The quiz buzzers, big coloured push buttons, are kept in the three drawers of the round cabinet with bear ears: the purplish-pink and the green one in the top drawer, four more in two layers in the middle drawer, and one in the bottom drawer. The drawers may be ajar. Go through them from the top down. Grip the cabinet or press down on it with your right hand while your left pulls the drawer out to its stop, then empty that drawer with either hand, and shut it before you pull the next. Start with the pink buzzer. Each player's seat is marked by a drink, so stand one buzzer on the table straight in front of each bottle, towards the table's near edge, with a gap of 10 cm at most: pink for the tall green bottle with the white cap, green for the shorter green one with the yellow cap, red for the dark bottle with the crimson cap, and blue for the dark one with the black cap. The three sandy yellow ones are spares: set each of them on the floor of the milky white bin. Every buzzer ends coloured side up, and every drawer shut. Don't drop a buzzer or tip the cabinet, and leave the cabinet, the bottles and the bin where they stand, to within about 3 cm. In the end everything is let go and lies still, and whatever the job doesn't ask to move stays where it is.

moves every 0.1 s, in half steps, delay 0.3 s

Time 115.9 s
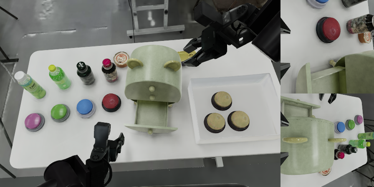C565 R526653354436577507511500599044e595590273 L466713303511570571598501483048e399633222

L598520499506494498500
L569514515
L529506544
L514500559e534506524
L503498570e530504528
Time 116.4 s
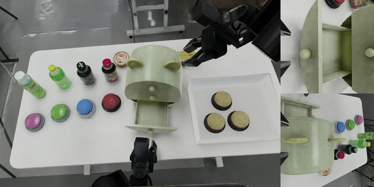C565 R526653354436577507511500599044e595590273 L494718300509565576599500488044e420644221

L503498572
L504498582
L505494594
L505494596
L505494592
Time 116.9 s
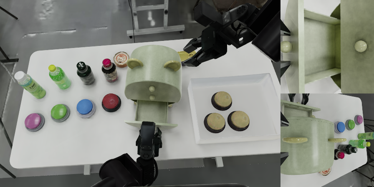C565 R526653354436577507511500599044e595590273 L497719314510565575599500488044e428645227

L503494568
L501494546
L500498532
L500498530
L499498518e504492522
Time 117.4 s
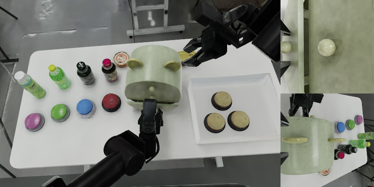C565 R526653354436577507511500599044e595590273 L499718334509565576599500488044e437643239

L499498508e497494514
L496498504
L496498504
L496498504
L496498504
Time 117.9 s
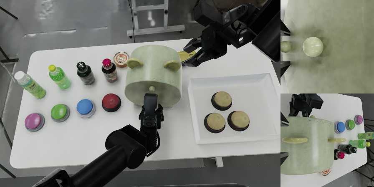C565 R526653354436577507511500599044e595590273 L500718338509565575599500488044e438642243

L496498504
L496498504
L496498502
L498498502
hold
L497484484
L494468466
L493454438
L494444418
L499454428
L500470446
L500488472
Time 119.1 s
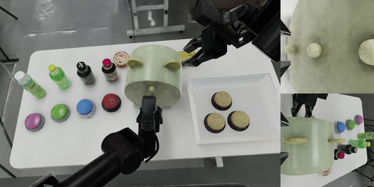C565 R526653354436577507511500599044e595590273 L497708329508564576599500489044e430643239

L501500486
L501506492
L502506494
L502504494
L502504494
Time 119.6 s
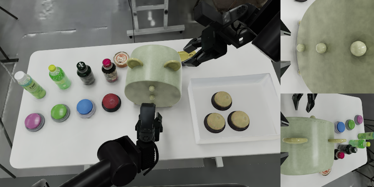C565 R526653354436577507511500599044e595590273 L497704323509564576599500489044e424643234

L502504494
L502504494
L502504494
L502504494
L502502496
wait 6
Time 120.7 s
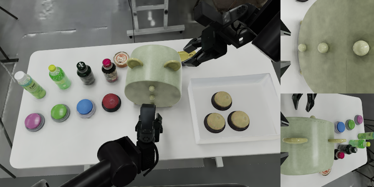C565 R526653354436577507511500599044e595590273 L497704322509565576599500488044e424643234

hold
hold
hold
hold
hold
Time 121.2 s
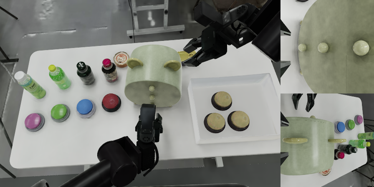C565 R526653354436577507511500599044e595590273 L497704322509565576599500488044e424643234

hold
hold
hold
hold
hold
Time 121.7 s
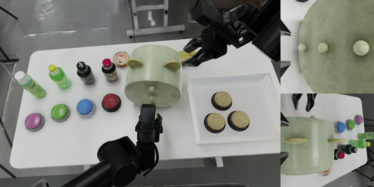C565 R526653354436577507511500599044e595590273 L497704322509565576599500488044e424643234

done
